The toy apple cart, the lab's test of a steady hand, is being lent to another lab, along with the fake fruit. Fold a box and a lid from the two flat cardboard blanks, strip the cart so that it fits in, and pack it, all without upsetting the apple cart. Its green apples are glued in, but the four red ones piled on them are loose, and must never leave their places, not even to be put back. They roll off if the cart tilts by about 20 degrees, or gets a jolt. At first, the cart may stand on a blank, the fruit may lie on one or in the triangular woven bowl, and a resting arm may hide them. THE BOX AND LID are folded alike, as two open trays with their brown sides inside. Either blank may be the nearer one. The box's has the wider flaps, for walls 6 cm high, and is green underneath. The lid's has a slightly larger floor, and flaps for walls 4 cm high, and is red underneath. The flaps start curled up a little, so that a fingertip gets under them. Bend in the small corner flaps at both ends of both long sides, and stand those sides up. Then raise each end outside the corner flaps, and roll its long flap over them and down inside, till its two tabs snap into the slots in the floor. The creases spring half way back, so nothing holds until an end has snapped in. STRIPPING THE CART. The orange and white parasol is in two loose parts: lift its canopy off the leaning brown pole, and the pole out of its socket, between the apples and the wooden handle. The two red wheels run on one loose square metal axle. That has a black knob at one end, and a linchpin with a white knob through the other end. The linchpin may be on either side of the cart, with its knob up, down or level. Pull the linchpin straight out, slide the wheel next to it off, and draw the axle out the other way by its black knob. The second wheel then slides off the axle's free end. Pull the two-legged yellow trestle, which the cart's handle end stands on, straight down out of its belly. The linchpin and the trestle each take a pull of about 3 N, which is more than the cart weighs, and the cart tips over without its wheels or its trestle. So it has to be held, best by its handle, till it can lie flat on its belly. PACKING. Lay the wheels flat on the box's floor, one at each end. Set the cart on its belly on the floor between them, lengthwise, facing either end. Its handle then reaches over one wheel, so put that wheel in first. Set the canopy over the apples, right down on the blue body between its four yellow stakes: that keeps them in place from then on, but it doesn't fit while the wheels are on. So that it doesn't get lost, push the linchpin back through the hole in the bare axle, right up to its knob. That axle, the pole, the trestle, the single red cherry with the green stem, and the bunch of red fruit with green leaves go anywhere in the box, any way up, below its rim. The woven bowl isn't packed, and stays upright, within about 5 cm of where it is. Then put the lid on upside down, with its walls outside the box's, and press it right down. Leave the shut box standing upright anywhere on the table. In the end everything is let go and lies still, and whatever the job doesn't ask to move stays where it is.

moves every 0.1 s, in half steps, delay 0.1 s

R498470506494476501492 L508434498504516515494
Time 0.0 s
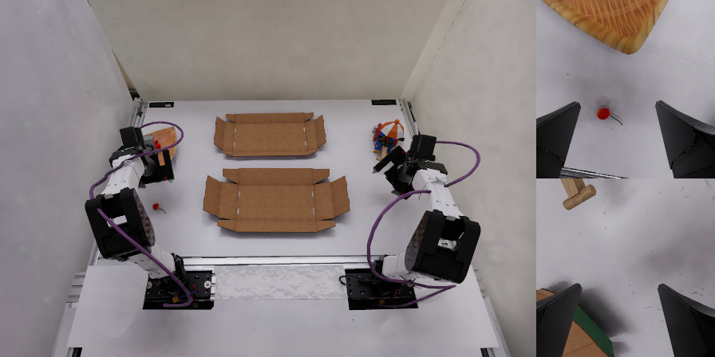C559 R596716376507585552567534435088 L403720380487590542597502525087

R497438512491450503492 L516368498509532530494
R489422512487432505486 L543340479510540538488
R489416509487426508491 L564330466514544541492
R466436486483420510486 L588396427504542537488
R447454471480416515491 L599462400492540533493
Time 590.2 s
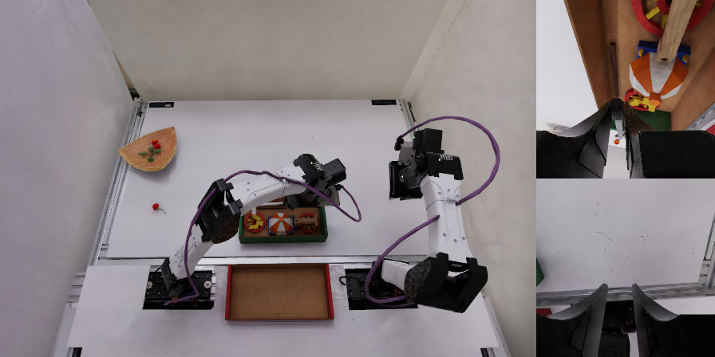C559 R593697351504593537600498494029 L515718355495598519505519402015

R485510475494500505500 L531472529512502482490
R487508477494500505500 L531472529512502482490
R487508477494500505500 L531472529512502482490
R488508475494500505500 L531472529512502482490
R488508475494500505500 L530472527511502483490
R488508475494500505500 L524476521510502485490
R488508475494500505500 L514482515507502490490
R488508475494500505500 L505488506503502495490
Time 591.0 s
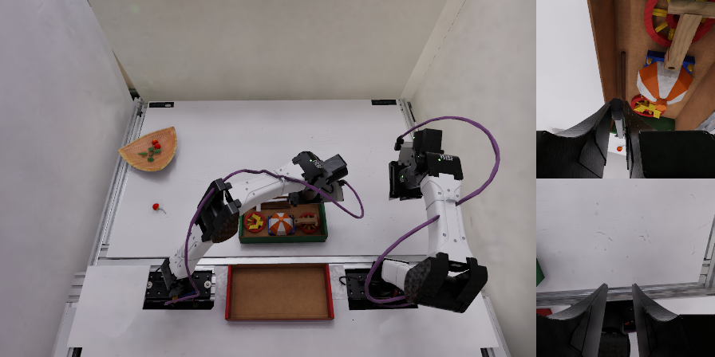C559 R593697351504593537600498494029 L519716358501597522505522403015

R488508475494500505500 L502490504
R489508478494500505500 L501490503
R491504484495500504500 L501490503
R493502493 L501490503
R494502498 L501490503
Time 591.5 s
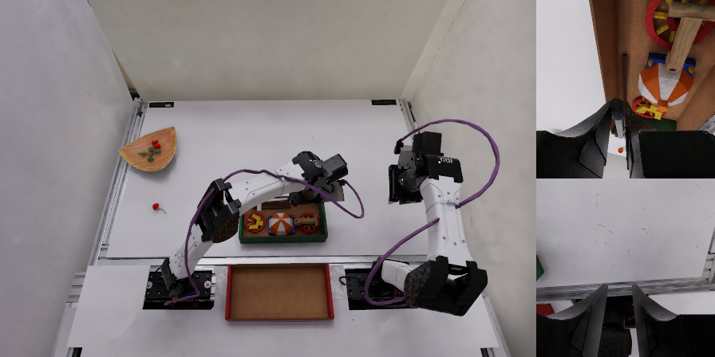C559 R592698348503594534600499493029 L519716358502597523505523403015

R496502499 L501490503
L501490503
L501490503
L500490500
L500490500
L500490500
L505508503503500495490
L513526506504498493490
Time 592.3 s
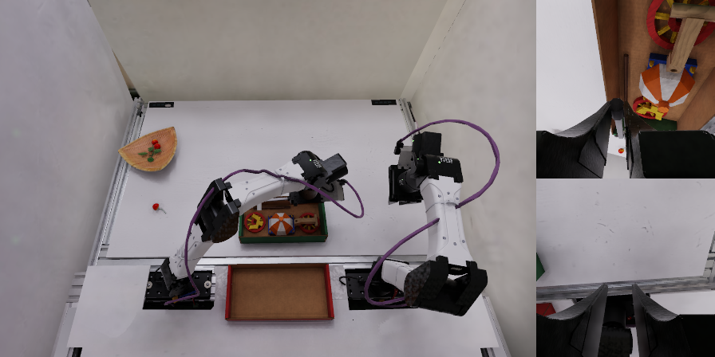C559 R592698348503594534600499493029 L520716359502597523505523403015

L510544507504498493490
L508554506
L507558504502496497490
L508556506503496495490
L508548506503496495490
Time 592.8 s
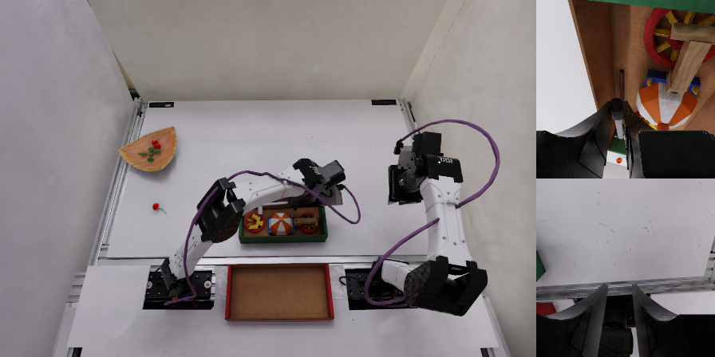C559 R592698348502594534600500493029 L521725359504597524505524403015

L505546503502494497490
L503530502
L502522501
L498518499
L494518498
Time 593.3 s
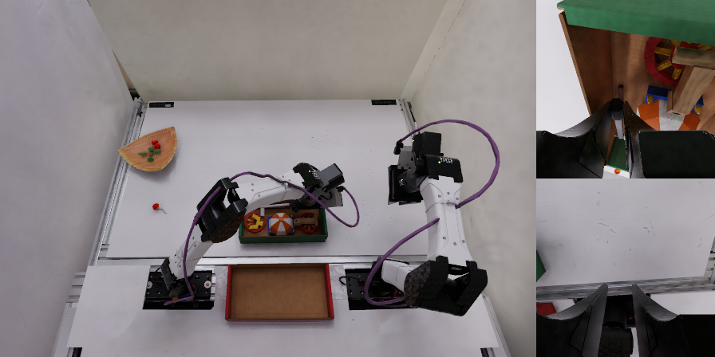C559 R592698348502594534600500493029 L522729360506597525506525403015

L488516497497496505514
L482516495496498509509
L488468497499498502507
L495418497503496495500
L498386496504496493500
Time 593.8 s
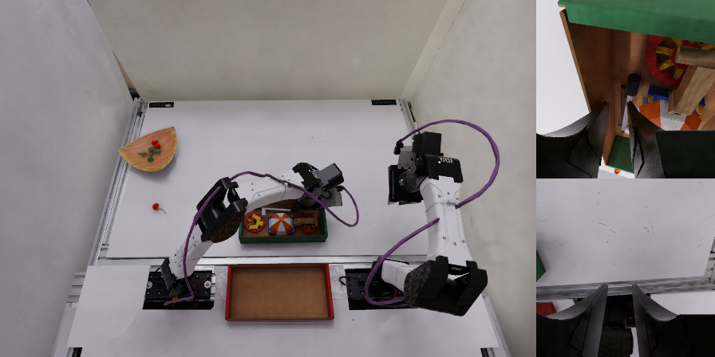C559 R592698348502594534600500493029 L521728360505597525506524403023

L499360497506496492500
L458368491501474491500
L414390485493452496500
L375434485488438497500
L366464491488432497500
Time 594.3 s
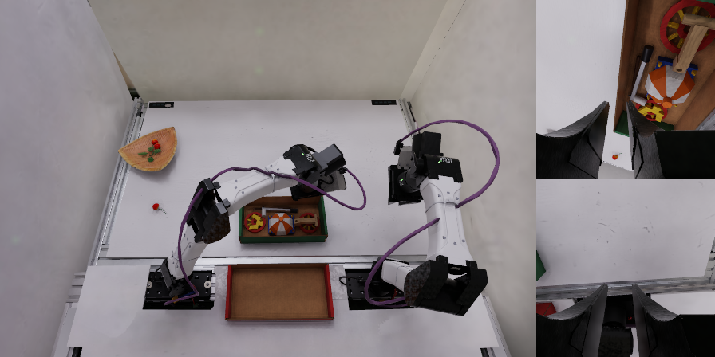C559 R592698348502594534600500493029 L517705362510595529522526406023

L363492489489434495504
L371506487488436492500
L370512489491430489505
L370510496494424484500
L372508500498418482500
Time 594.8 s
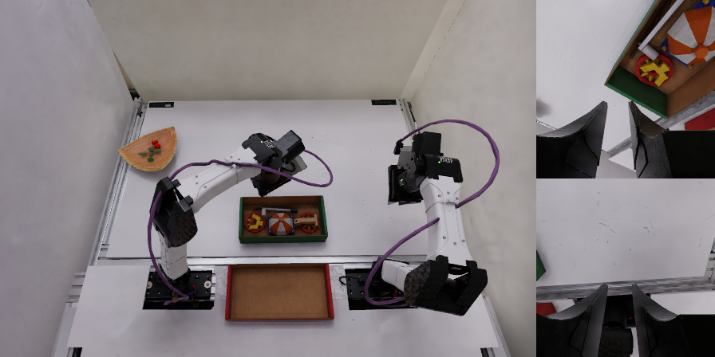C559 R592698348502594534600500493029 L488703361501597526559520422028

L376508501498416482500
L384510501500416483500
L385512499500414483500
L383514498498412484506
L381512497498410484506
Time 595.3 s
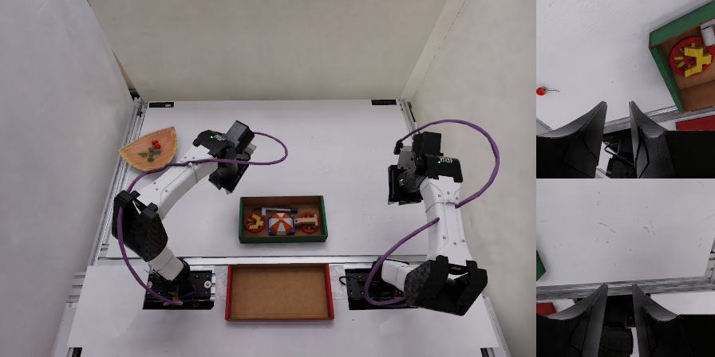C559 R592698348502594534600500493029 L461703362496597525592514463029

L380512498498408484506
L381514497498406484500
L381514494498402484500
L380514491498398484500
L380518498498396484500
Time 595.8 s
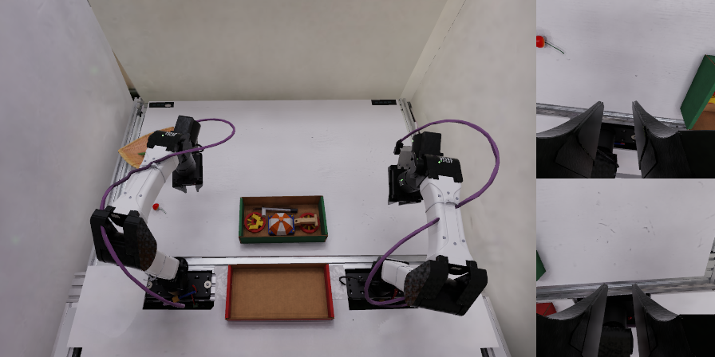C559 R592698348502594534600500493029 L434703363489597522597505524035

L380522506500394486500
L385538502498396484500
L388556501498396484500
L397580502496422488500
L406600504497448491500
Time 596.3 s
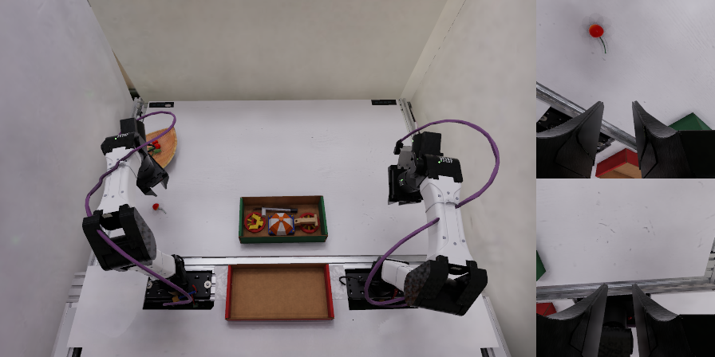C559 R592698348502594534600500493029 L408707362483597515562498579035

L432598507496474495500
L452588513498490496500
L474558516
L490538515
L498526506
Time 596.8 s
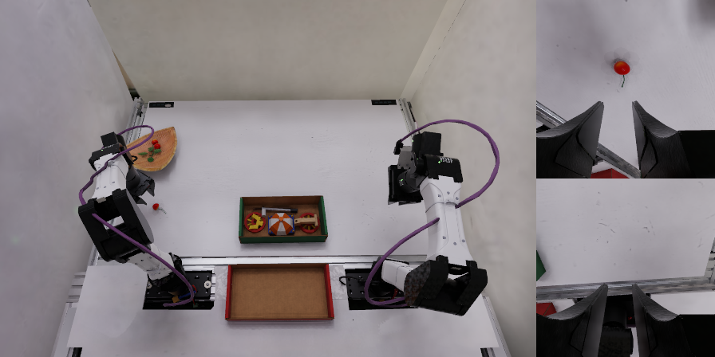C559 R592698348502594534600500493029 L398718363483598513552498586035

L503524499
L508528491492502494500
L511530483487500494500
L511530483487500494500
L510528485487500494500
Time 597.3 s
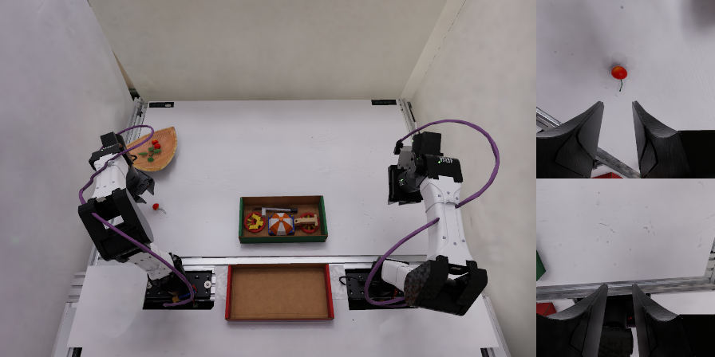C559 R592698348502594533600500493029 L398718364482597514552497585035

L510528485488500492500
L510528485488500492500
L510528485488500492500
L510528485487500494500
L510526485487500494500
L509524487489500495500
L508518488492500494500
L508516488493500496500
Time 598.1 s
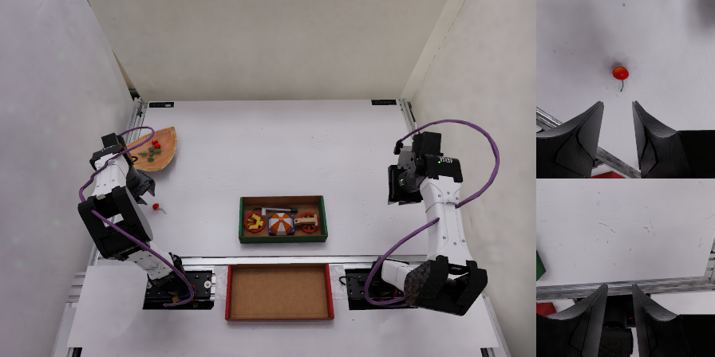C559 R592698348502594533600500493029 L398720363483598512552498585035

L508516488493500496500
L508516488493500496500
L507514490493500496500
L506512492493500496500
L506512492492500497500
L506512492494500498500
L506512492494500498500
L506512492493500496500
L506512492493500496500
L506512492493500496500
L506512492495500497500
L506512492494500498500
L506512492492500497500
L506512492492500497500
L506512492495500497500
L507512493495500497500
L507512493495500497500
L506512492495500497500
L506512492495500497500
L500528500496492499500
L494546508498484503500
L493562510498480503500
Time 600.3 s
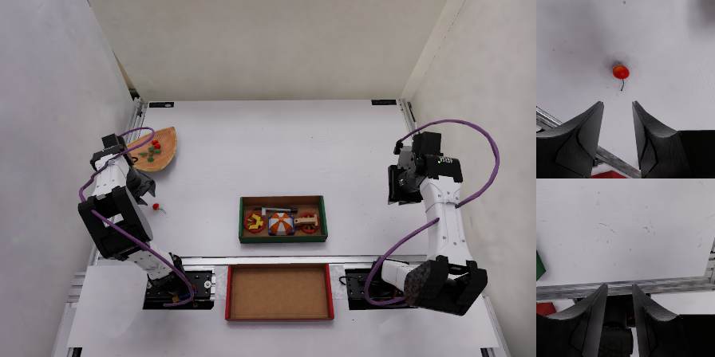C559 R592698348502594533600500493029 L398721363484598512551498586035

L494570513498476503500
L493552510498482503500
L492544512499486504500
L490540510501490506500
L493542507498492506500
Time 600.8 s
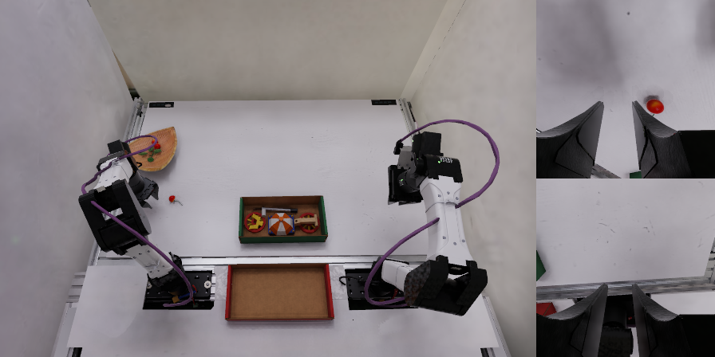C559 R592698348502594533600500493029 L398730365483598511544497590035

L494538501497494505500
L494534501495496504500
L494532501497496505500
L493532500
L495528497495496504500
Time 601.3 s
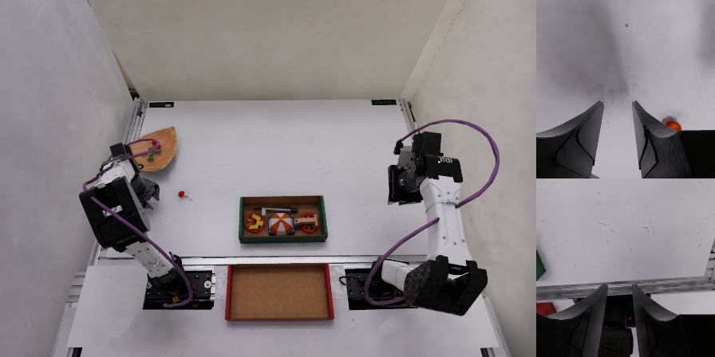C559 R592698348502594533600500493029 L397734365483598511543498590035

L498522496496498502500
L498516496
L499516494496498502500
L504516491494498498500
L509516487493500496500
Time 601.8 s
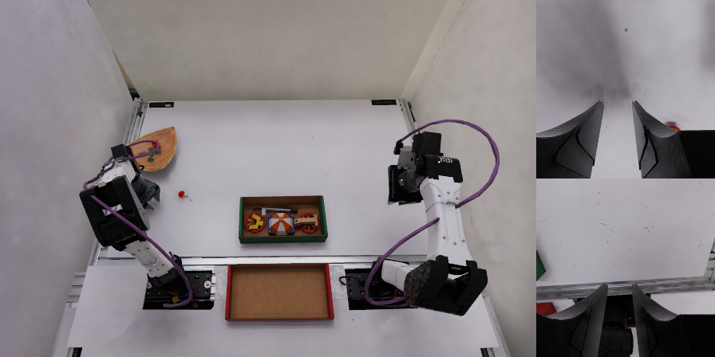C559 R592698348502594533600500493029 L397735366483598511543497590035

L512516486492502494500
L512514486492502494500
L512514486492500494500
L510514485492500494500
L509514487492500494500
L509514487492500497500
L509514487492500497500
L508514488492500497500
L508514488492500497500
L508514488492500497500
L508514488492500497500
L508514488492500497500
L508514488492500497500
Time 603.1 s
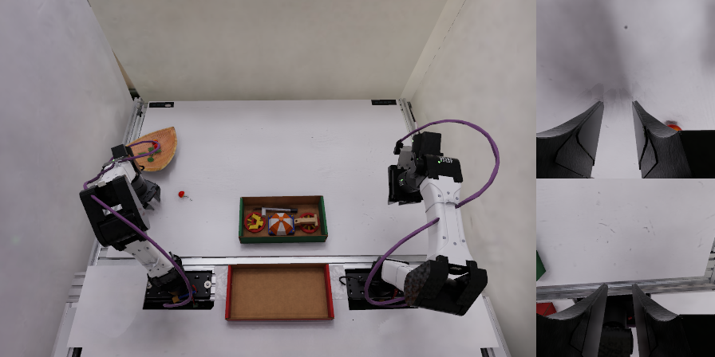C559 R592698348502594533600500493029 L397736365484598510543498590035

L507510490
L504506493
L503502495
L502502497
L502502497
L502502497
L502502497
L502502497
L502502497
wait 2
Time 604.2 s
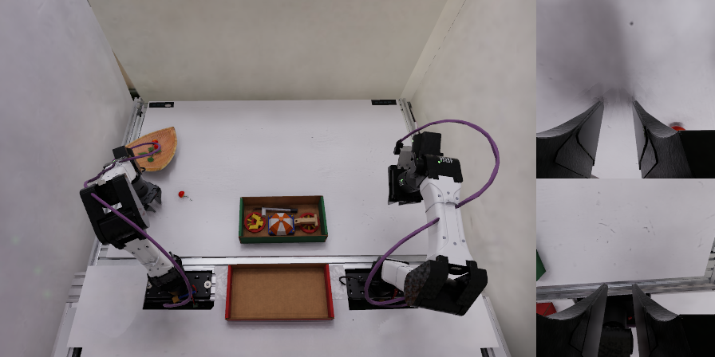C559 R592698348502594533600500493029 L398737364485599508543499590035

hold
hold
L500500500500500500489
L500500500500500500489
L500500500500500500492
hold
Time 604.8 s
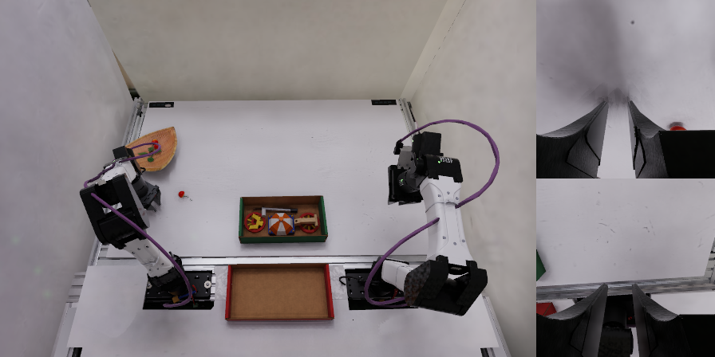C559 R592698348502594533600500493029 L398737364485599508543499590024

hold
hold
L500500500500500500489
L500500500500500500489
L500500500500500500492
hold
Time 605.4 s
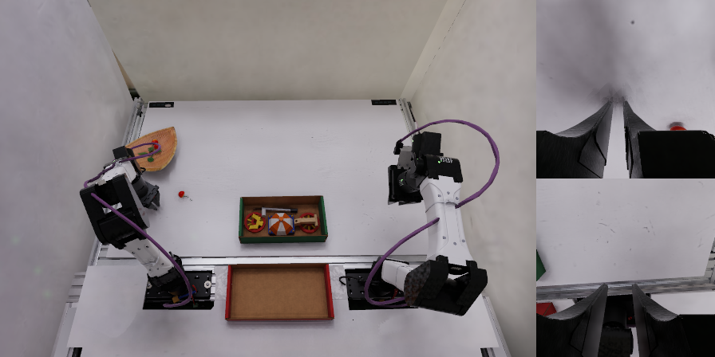C559 R592698348502594533600500493029 L398737364485599508543499590014

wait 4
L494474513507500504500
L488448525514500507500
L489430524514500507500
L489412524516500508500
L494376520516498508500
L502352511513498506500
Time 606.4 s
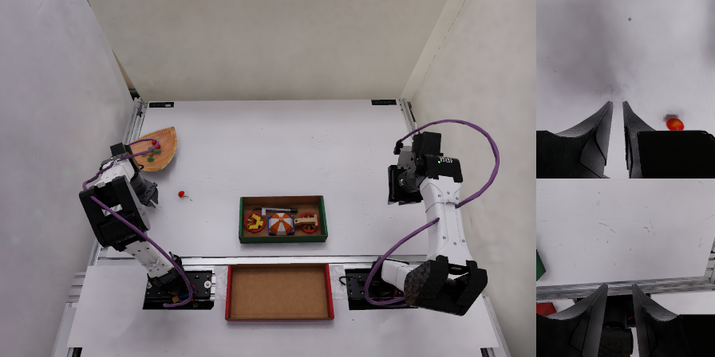C559 R592698348502594533600500493029 L398730365484598510543498590014

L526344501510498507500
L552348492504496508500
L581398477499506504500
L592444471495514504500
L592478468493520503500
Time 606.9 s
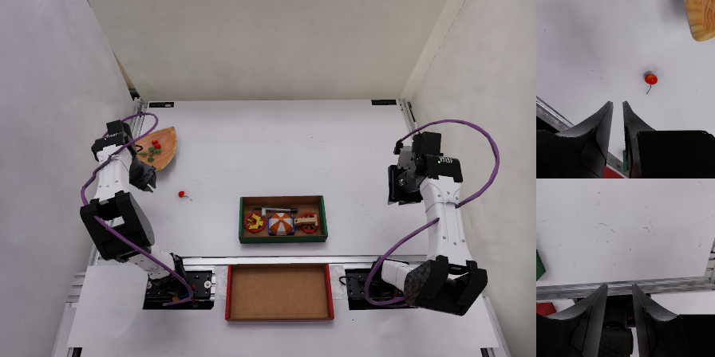C559 R592698348502594533600500493029 L407708366482597514549496587014

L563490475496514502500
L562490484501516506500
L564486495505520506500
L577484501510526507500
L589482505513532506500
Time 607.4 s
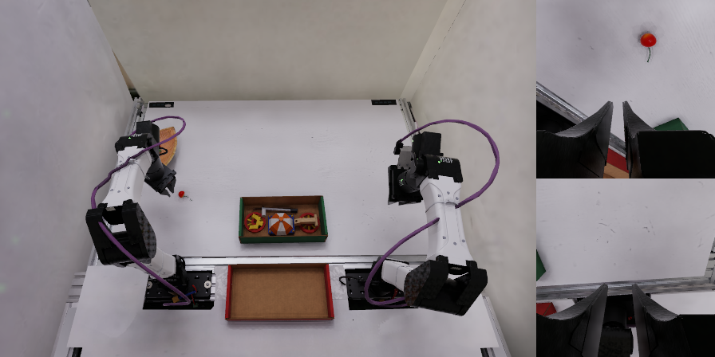C559 R592698348502594533600500493029 L423709363483598513563501577014

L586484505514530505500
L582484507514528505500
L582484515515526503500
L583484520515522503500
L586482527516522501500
